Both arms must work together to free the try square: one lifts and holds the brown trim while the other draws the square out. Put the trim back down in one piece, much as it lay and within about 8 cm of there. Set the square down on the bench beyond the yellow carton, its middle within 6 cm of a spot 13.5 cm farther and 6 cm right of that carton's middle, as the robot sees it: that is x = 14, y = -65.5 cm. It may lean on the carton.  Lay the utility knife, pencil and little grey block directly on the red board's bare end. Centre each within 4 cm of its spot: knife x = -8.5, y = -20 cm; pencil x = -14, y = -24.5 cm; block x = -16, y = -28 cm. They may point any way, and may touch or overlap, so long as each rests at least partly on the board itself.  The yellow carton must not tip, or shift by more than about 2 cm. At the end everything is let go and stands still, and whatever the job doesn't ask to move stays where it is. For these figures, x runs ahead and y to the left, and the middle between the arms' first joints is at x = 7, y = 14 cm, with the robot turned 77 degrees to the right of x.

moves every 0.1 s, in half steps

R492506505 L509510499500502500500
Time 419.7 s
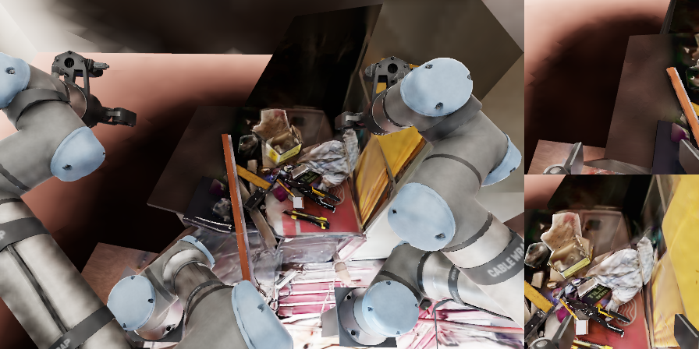C559 R560640367501587550600500498088 L410640372501586550600502495088

R483510511496500500500 L520520497500504500500
R457526524492498499500 L539542493499508497500
R434540539485496499500 L555558491499512497500
R402558557479496499500 L575582488499518497493
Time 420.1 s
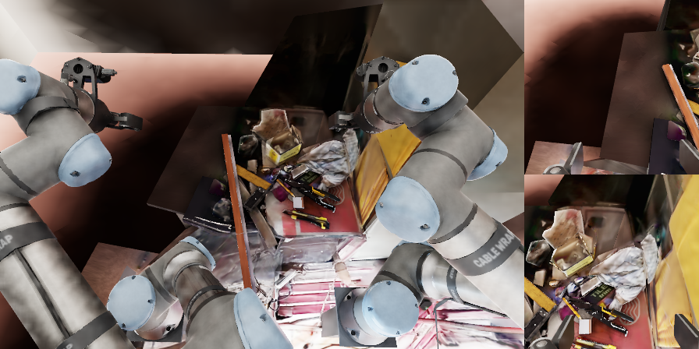C559 R556643370501588547600500499088 L414644371503587550600501492088

R376574573475494499500 L593598486498522495493
R355588584471494498500 L604612484498524495490
R343596593468492499500 L611618482498526495490
R335602598467492498500 L616622482498526495492
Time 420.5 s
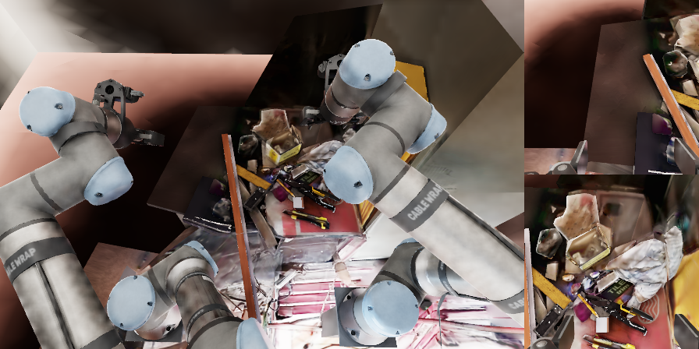C559 R540653379500593537600499501088 L426657370510587549598499482079

R332604599467492498500 L618624480498526495493
R332610599467492498500 L619626479498528495493
R333614598465492497500 L619626479498528495493
R336622595465492497495 L619626479498528495493
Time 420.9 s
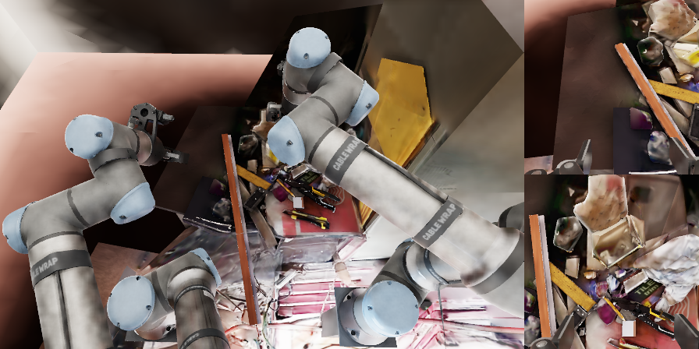C559 R519665391500597523600499505088 L440672367517587546596496471073

R340628591465492497495 L619626479498528495494
R344638587465492497490 L619628479498526495493
R349644584465492497490 L617628478497526497493
R355652578465492497488 L617628478497526497493
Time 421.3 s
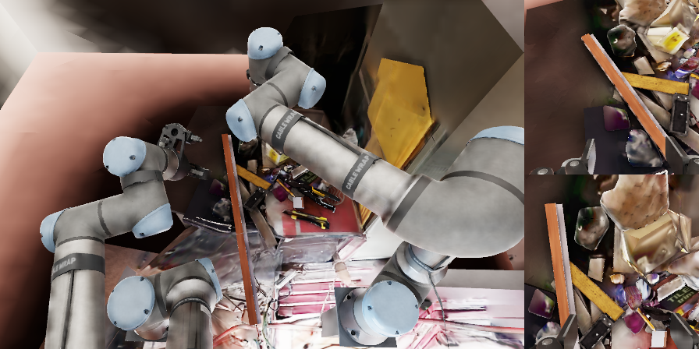C559 R500681401501600508600498509081 L454687365524587543592494461066

R359658573465492497488 L617628478497526497493
R365664569467492498485 L617628478498528495493
R371670565467492498486 L619628479498528495493
R385662557469492497484 L615624477498526495493
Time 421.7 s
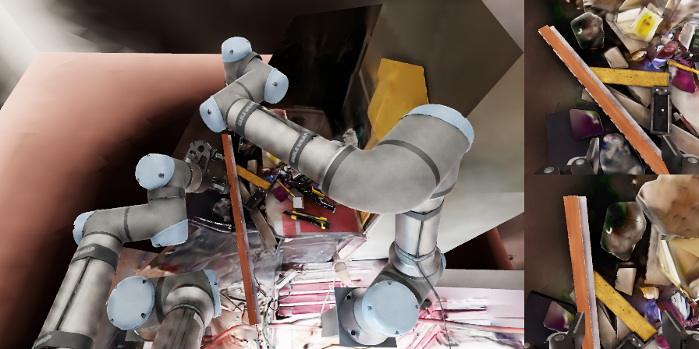C559 R484700410502600494599499512068 L468702363530587539587492451060

R396654551471494498486 L613620478498526495494
R414634542475494497489 L598602479498522495495
R427614535479496499490 L582588482497518497495
R445588526485496499494 L565570486497514497500
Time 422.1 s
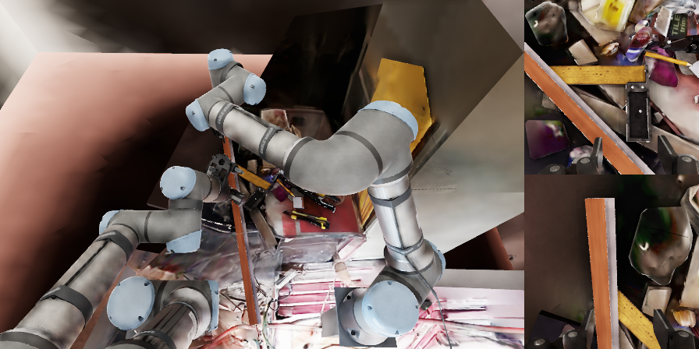C559 R472716415503599483599500515056 L480715361535587535581490443054

R461566519487498500495 L552556487499512497500
R474542512492498499500 L535538492498508499500
R485526507 L522524493
R492514504 L512512496
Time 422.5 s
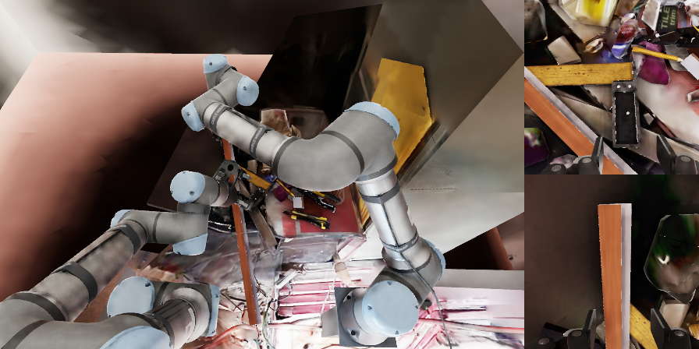C559 R469722417503598480599500516052 L485720360537587533579489440053

R497508503 L507506498
R499504502 L503504499
hold
hold
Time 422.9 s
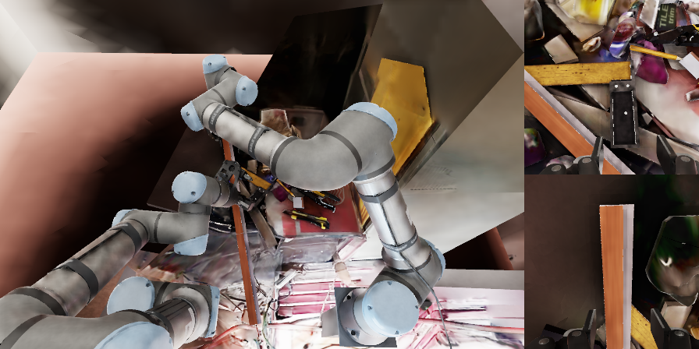C559 R468723417504598479599500516052 L486721359537587533579489439053

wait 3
R500510496 L503508503
R498520493 L506518507503500499500
R499548485 L516542515
R498572478502498501500 L524566522503498497500
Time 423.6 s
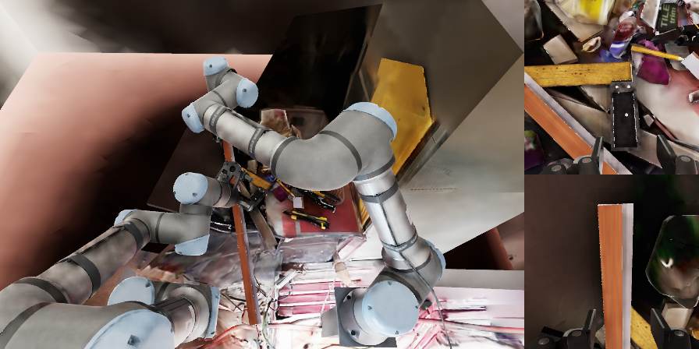C559 R469726417503598479599500516052 L487723360538587533579489439053

R496588475 L531578526
R497596473 L533584527
R498584478 L529572524
R499572480 L526562521
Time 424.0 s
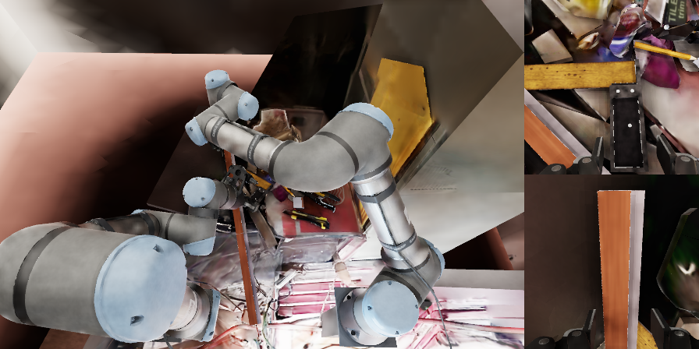C559 R468736414503598480599500517052 L490732363538586534579489440053

R499554485 L520546516
R500542489 L516534515
R498528493 L511520511
R500518496 L506512507
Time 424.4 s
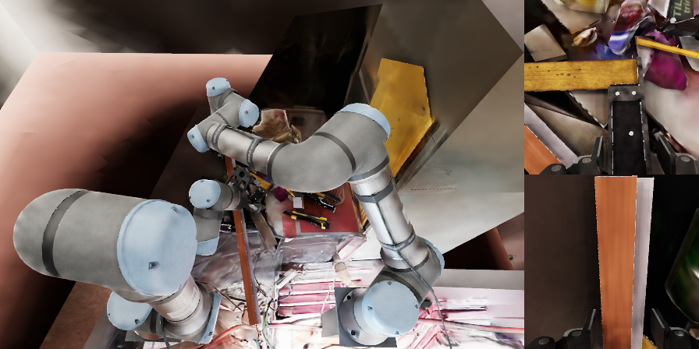C559 R468741413503598480599500517052 L492737365538586534579489440053

R500510496 L502506505
R499506497 L501502503
R499504497500500500460 L501500503503500499460
R499502497500500500460 L501500503503500499460
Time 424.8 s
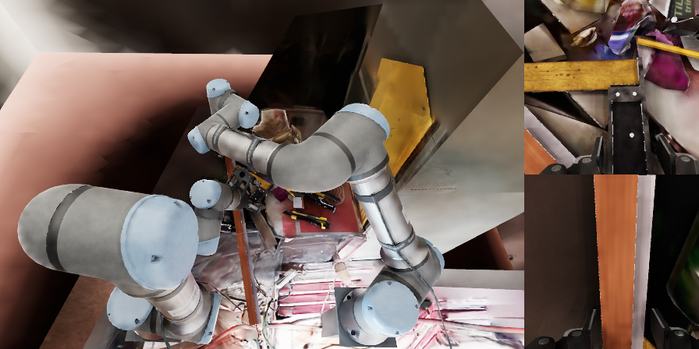C559 R468742413503598480599500517052 L492738365538586534579489440053

R499502497500500500460 L501500503503500499460
hold
R498500499500500500463 L500500500500500500460
R500500500500500500463 L500500500500500500461
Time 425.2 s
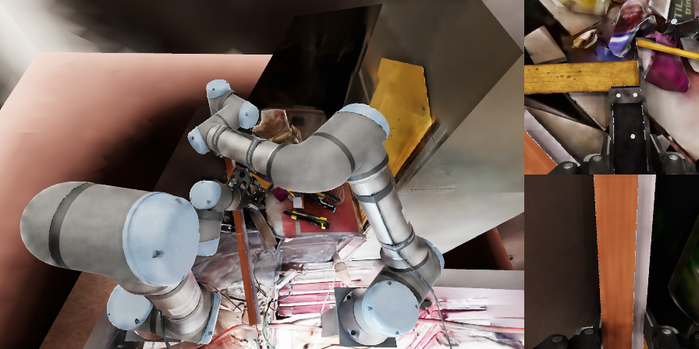C559 R468742413503598480599500517037 L493738366539585535579489440039

R500500500500500500463 L500500500498500499461
L500500500498500499461
R500492500
R500482500
R500464500
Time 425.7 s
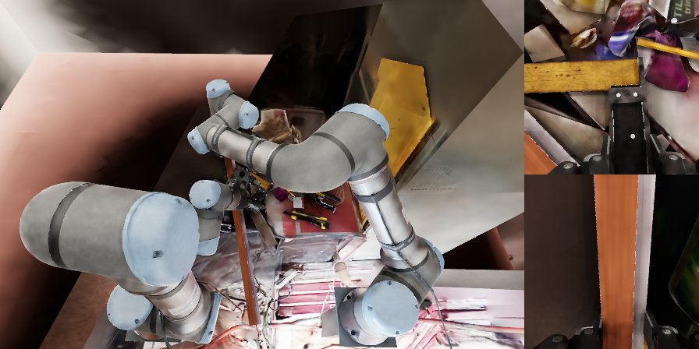C559 R468742412504598480599500517037 L493738365539586534579488440039

R500446500
R499432502 L496490499
R499426502 L494480498500504500490
R499434502 L490464492499506497490
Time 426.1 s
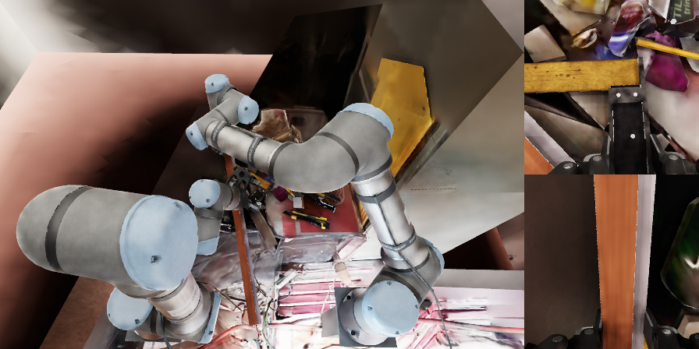C559 R468736412504598479599500517037 L492737365539586534579488440039

R499444502 L487448489497508497490
R499460502 L500448477498508495490
R499472502 L515452465498508495490
R499482502 L538464450498508495490
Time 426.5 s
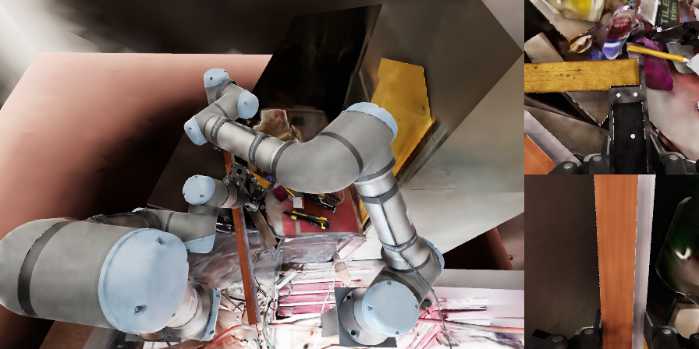C559 R468731412504598479599500517037 L492731363542585532577486437039

R499488502 L554474437497506497490
R499492502 L562482431497506497490
R499496502 L564486432
L553490445
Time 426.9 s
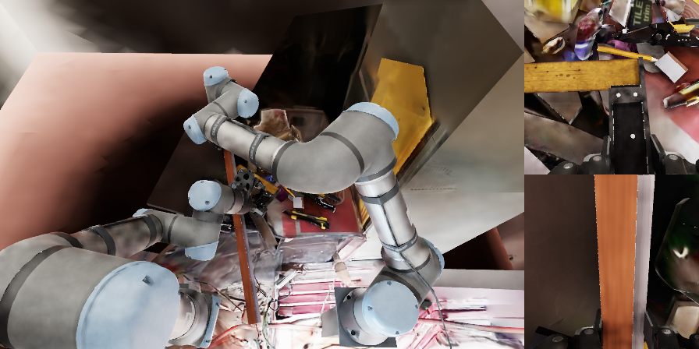C559 R468730412503598480599500517037 L499728356544585529575484436039

L541492458
L528494472
L517498483
L508498490
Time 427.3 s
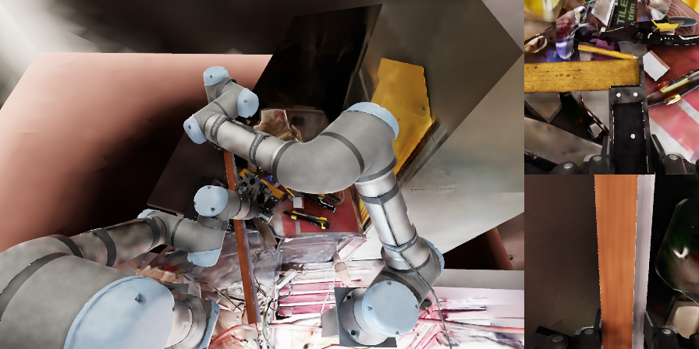C559 R468730412503598480599500517037 L503728351544585529574484435039

L504500495
hold
hold
hold
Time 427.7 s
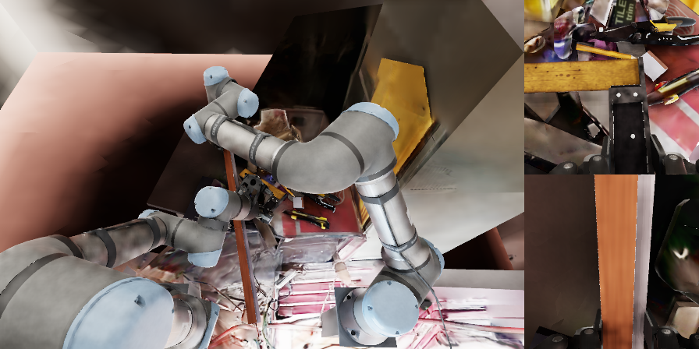C559 R468730413503598480599500517037 L503727351544585529574484435039

hold
hold
hold
hold
R500512500
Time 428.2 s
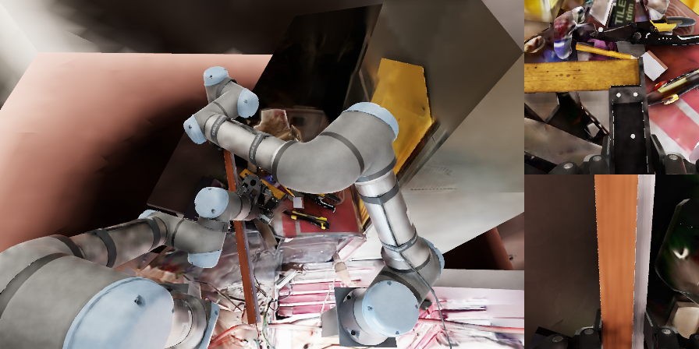C559 R468730412503598480599500517037 L503728351544585529574484435039

R500524500
R500546500
R500564500
R500568500
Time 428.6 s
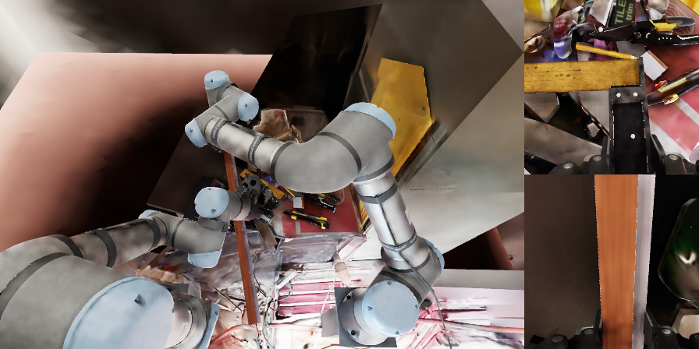C559 R468735412503598480599500517037 L503728351544585529574484435039

R500564500
R500550500
R500536500
R500522500
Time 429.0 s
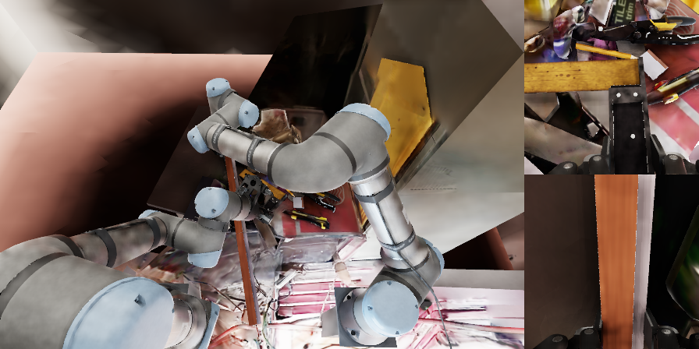C559 R468741412503598480599500517037 L503728351544585529574484435039

R500512500
R499506502500500500515
R499502502500500500515
R499500502500500500515
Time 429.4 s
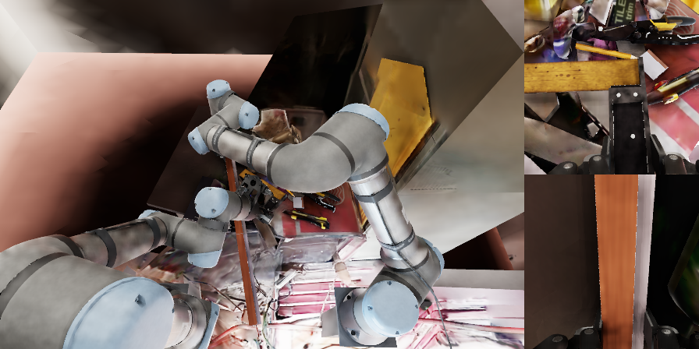C559 R468743412503598480599500517038 L503728351544585529574484435039

R497498501500500500515
R497498501500500500513
hold
hold
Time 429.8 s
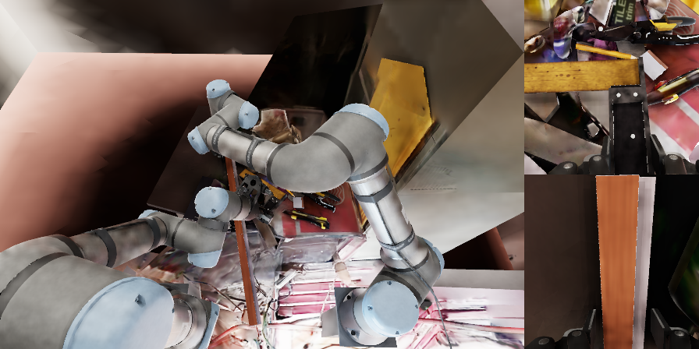C559 R468743413503598480599500517052 L503728351544585529574484435039

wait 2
R501488498
R501476498
R501440498
R502406501
R520364497
